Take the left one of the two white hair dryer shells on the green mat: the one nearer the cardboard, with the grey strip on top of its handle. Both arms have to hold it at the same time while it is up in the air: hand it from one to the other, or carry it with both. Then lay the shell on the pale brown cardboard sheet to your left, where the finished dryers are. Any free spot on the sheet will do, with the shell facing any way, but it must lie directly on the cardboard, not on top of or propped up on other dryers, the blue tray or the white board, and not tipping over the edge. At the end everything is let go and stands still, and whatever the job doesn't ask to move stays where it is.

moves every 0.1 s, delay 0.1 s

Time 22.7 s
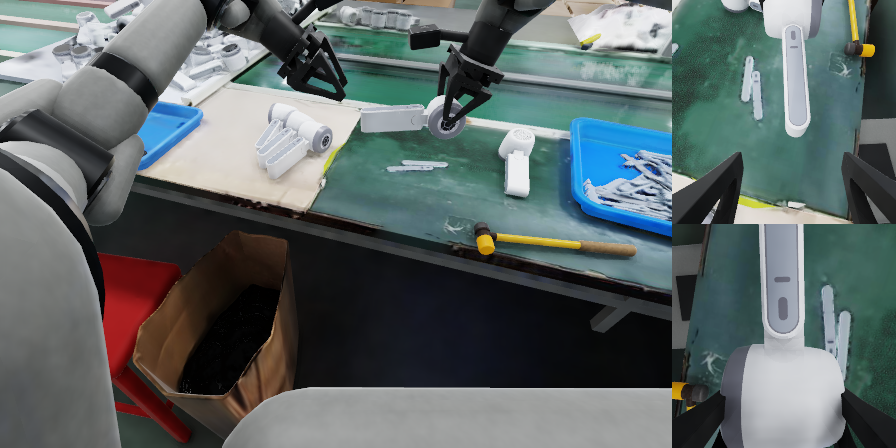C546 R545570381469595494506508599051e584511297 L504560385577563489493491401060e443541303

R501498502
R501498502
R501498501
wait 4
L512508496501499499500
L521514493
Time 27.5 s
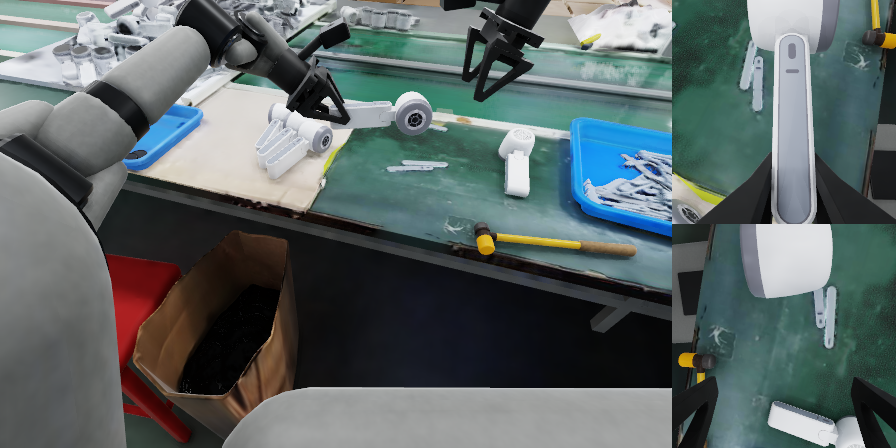C546 R556558382468595496508507599084e586507294 L505571383577563496501493400020e436544298

R514495498 L466500506500489499490
R511497499e496495498 L460503508500484500490
R506499499e494494499 L461504507499481500490
L475502504499488500490
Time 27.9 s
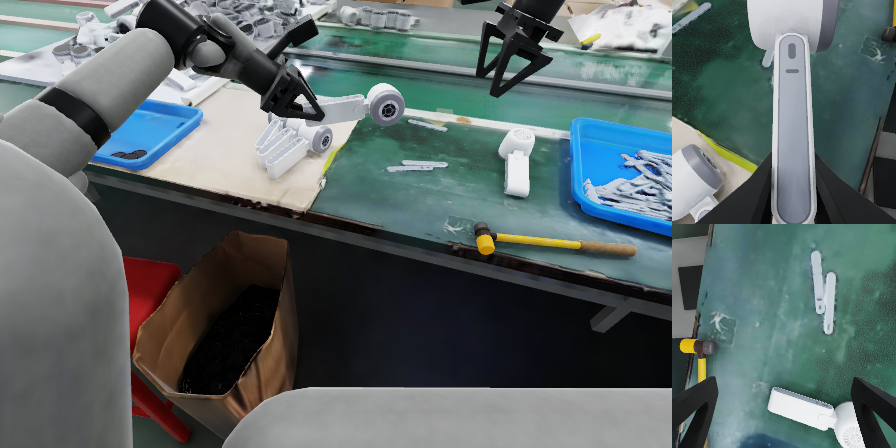C546 R561557382469595495509508599084e586506293 L491570385577562512521493402020e430544294

R495500500 L473502506500487500490
R497501501 L469501507500483500490
R499502500 L475502504499488501490
R499502500 L472503505499487501490
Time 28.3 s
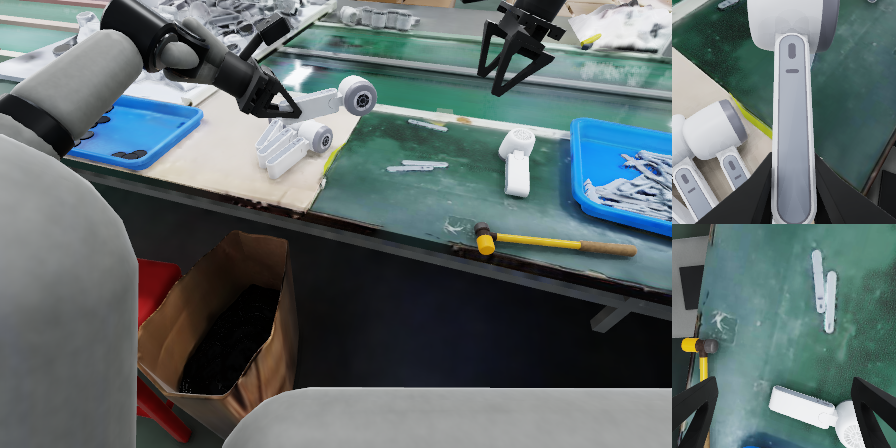C546 R560556382469595495507507599084e585505293 L480571387573563525538492408020e425544289

L469501507500484499490
L475502505500488500490
Re494496500 L472504504499487501490
Re494496500 L469502506500483500490
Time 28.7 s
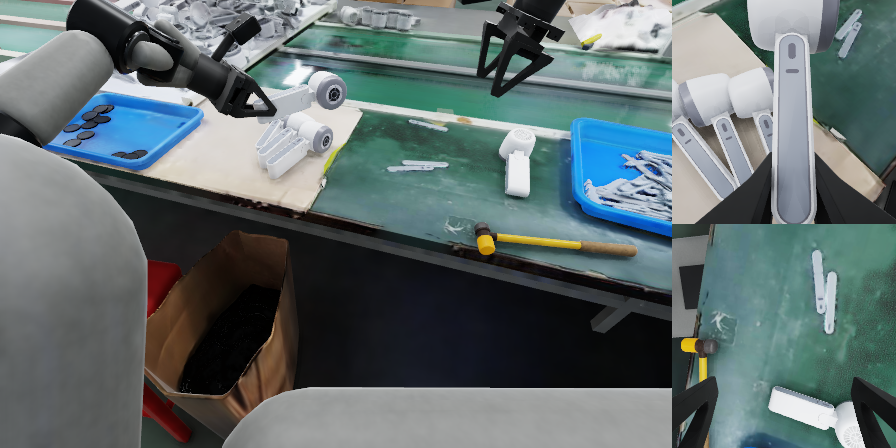C546 R560557381469595495507508599084e585505293 L472571390568562538554492416020e422543285

R500498501 L476501504500488500490
R500496501 L473503504499488501490
L469503506499484500490
L476502505500488500490
